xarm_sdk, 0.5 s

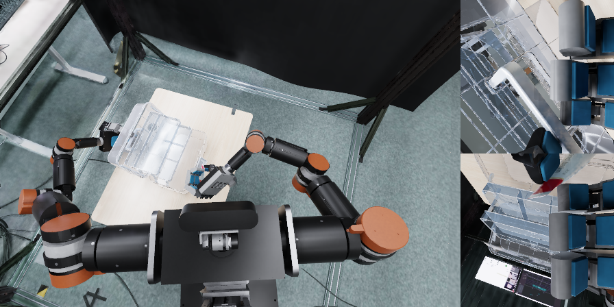R 296 94 227, 80 53 -30, 53 -84 -10, 0, tips -98 -72 131, -85 -90 120, -50 -86 90, -26 -102 85. L 506 421 127, -43 -85 29, -2 -31 -95, 0, tips -101 74 130, -86 94 121, -47 85 85, -23 101 74. Camera -9 -26 1222, 35 -1 -94, -4 -100 -1
right.set_servo_cartesian([295.7, 94.2, 226.6, -162.2, -71.9, 15.0])
right.set_gripper_position(0)
right.move_thumb(-98.3, -72.1, 131.1)
right.move_index(-85.2, -89.9, 119.9)
right.move_middle(-49.7, -86.5, 89.8)
right.move_ring(-25.8, -102.2, 85.2)
left.set_servo_cartesian([506.5, 421.5, 127.3, -73.1, 6.7, 155.1])
left.set_gripper_position(0)
left.move_thumb(-100.9, 74.4, 129.5)
left.move_index(-86.1, 94.2, 120.7)
left.move_middle(-47.4, 85.4, 85.2)
left.move_ring(-23.3, 100.6, 74.2)

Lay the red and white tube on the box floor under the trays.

right.set_servo_cartesian([295.7, 94.2, 226.7, -162.2, -71.9, 15.0])
right.move_thumb(-98.9, -71.7, 131.4)
right.move_index(-85.6, -90.5, 120.4)
right.move_middle(-49.7, -86.6, 90.2)
right.move_ring(-25.8, -102.3, 85.3)
left.set_servo_cartesian([500.4, 396.1, 127.9, -73.1, 6.7, 150.7])
left.move_thumb(-100.8, 73.9, 129.9)
left.move_index(-86.0, 94.1, 120.6)
left.move_middle(-47.4, 85.4, 85.4)
left.move_ring(-23.3, 100.6, 74.3)
